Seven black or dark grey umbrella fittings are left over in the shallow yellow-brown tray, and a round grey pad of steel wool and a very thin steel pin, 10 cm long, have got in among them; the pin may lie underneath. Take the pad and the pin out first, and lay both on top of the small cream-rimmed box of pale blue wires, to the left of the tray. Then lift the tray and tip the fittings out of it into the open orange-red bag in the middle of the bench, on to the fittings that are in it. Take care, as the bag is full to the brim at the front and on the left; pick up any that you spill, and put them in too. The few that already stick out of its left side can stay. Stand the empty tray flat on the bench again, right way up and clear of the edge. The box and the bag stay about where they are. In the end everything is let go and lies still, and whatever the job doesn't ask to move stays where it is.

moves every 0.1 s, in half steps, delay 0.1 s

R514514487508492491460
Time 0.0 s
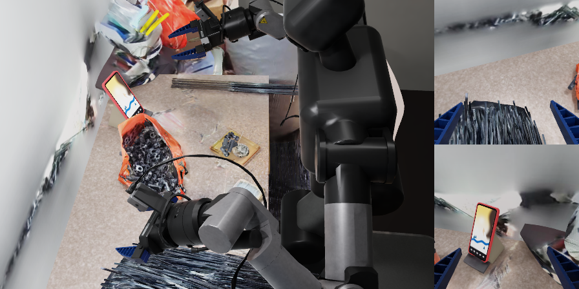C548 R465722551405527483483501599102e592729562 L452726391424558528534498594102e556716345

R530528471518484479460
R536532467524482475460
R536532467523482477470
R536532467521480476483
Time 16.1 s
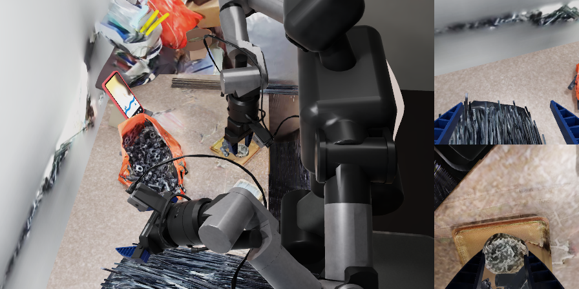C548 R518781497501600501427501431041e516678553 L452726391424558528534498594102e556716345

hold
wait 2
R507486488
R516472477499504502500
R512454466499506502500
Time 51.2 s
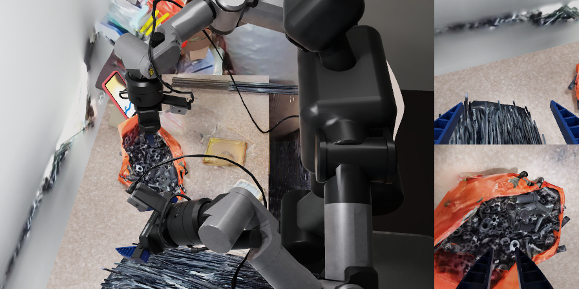C548 R454746474500600501518501402026e507666514 L452726391424558528534498594102e556716345

hold
hold
hold
hold
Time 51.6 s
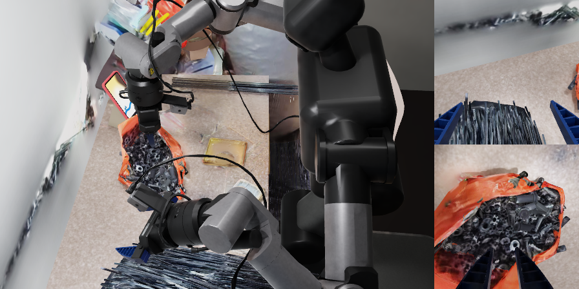C548 R454746474500600501518501402026e507665515 L452726391424558528534498594102e556716345

hold
hold
hold
hold
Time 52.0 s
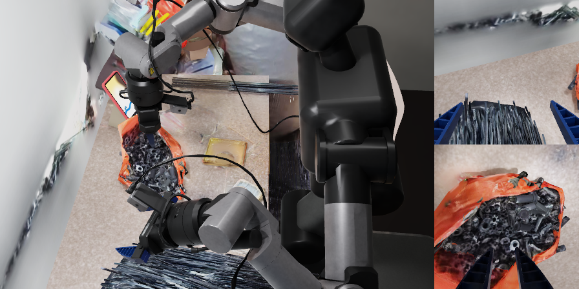C548 R454746474500600500518501402026e507665515 L452726391424558528534498594102e556716345

hold
hold
hold
hold
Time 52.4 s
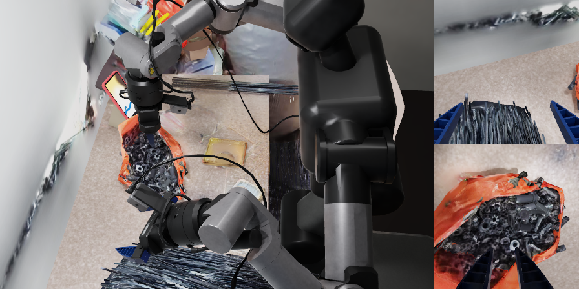C548 R454746474500600500518501402026e507665515 L452726391424558528534498594102e556716345

done
